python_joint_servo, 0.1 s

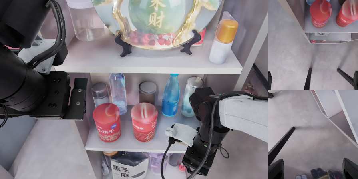R joints 10 108 70 -49 -4 -51, 337 -148 88, 4 7 -100, 88 -48 0, 72. L joints -15 78 99 -84 -8 -14, 280 168 371, 47 2 -88, 2 -100 -1, 98. Camera 53 2 625, 74 6 -67, 6 -100 -3
right.servo_j([0.178, 1.881, 1.217, -0.853, -0.065, -0.889])
right.gripper.move(0.072)
left.servo_j([-0.268, 1.367, 1.736, -1.466, -0.141, -0.252])
left.gripper.move(0.098)

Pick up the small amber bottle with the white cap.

right.servo_j([0.201, 1.971, 1.295, -0.822, -0.050, -0.969])
